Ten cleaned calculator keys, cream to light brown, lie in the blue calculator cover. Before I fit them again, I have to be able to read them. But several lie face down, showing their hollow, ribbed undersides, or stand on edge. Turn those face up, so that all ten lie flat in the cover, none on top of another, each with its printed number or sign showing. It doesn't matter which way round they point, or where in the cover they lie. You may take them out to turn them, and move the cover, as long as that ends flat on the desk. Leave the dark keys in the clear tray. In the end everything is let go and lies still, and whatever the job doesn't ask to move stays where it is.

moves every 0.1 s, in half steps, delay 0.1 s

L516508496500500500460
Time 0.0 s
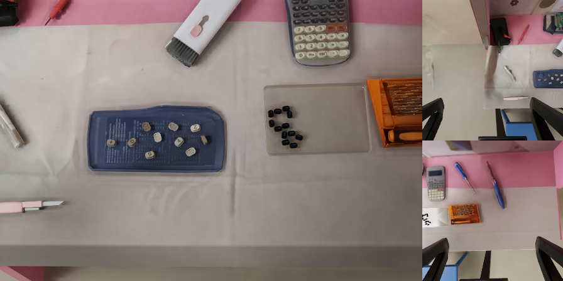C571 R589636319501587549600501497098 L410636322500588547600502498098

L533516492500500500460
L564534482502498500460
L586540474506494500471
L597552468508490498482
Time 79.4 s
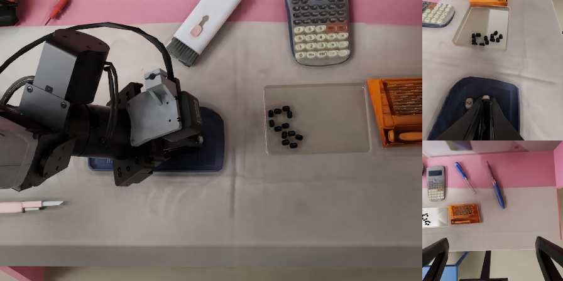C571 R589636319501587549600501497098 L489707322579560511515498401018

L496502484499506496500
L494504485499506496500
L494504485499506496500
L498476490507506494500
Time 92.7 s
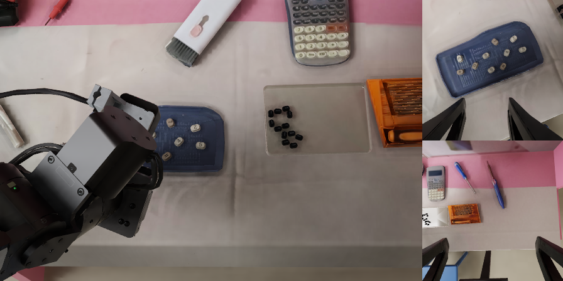C571 R589636319501587549600501497098 L469698310518587545592501461048

hold
hold
hold
hold
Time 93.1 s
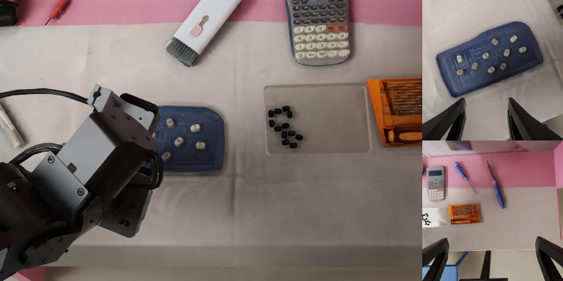C571 R589636319501587549600501497098 L469698310518587545592501461048

done
